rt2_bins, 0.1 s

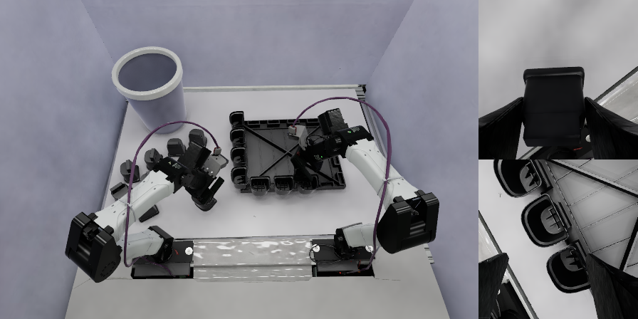R 237 -159 168, 12 63 -77, 87 -44 -23, 86. L 175 164 118, 23 -32 -92, -69 -72 7, 63. Camera -169 45 960, 49 0 -87, -2 -100 -1

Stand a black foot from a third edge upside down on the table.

0 127 121 123 116 121 150 0 128 132 119 131 131 128 191
